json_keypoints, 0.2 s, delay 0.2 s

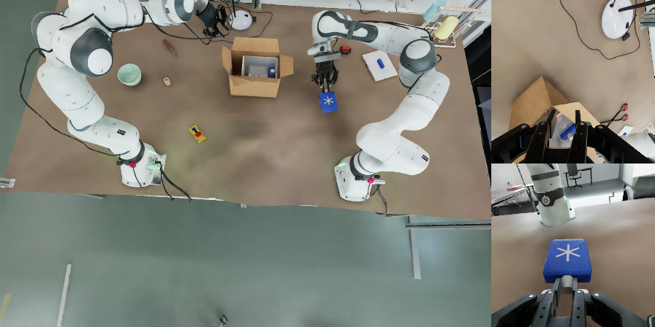R 395 -381 75, -84 -21 -50, -17 98 -14, 21. L 550 138 260, 12 -47 -87, 76 -53 39, 31. Camera -317 -10 1201, 26 1 -97, 6 -100 1
{"right": {"points": [495.3, -355.8, 135.6, 398.2, -401.3, 78.0, 391.4, -361.4, 72.4]}, "left": {"points": [535.6, 195.1, 364.8, 569.1, 125.0, 269.9, 530.6, 151.8, 250.1]}}

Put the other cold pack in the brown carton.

{"right": {"points": [495.6, -358.8, 166.2, 395.7, -387.2, 105.2, 395.2, -367.9, 100.2]}, "left": {"points": [520.1, 260.3, 372.5, 550.8, 187.4, 278.7, 518.9, 220.2, 256.6]}}
